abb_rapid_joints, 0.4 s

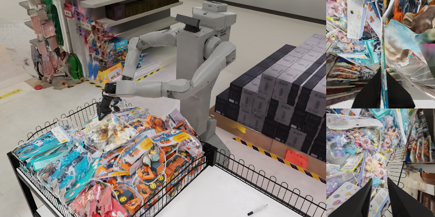R joints 3 -71 28 115 -39 -48 -20, 509 -422 287, 66 -21 -72, 41 -69 59, 35. L joints 74 1 -84 -57 -61 -40 59, 750 -201 405, 48 -8 -87, 26 96 6, 2. Camera 1569 1067 1482, -62 -55 -56, -67 75 0
T_ROB_R: MoveAbsJ [2.9,-71.2,28.2,115.1,-39.5,-48.0,-20.2], vmax, fine, tool0;
T_ROB_R: g_MoveTo 35.1;
T_ROB_L: MoveAbsJ [74.1,0.5,-84.0,-56.6,-60.9,-39.9,58.5], vmax, fine, tool0;
T_ROB_L: g_MoveTo 1.8;

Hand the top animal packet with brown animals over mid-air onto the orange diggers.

T_ROB_R: MoveAbsJ [1.4,-72.3,29.7,115.1,-40.9,-47.6,-20.8], vmax, fine, tool0;
T_ROB_R: g_MoveTo 35.7;
T_ROB_L: MoveAbsJ [75.7,0.9,-88.6,-55.9,-59.1,-37.9,57.1], vmax, fine, tool0;
T_ROB_L: g_MoveTo 0.0;
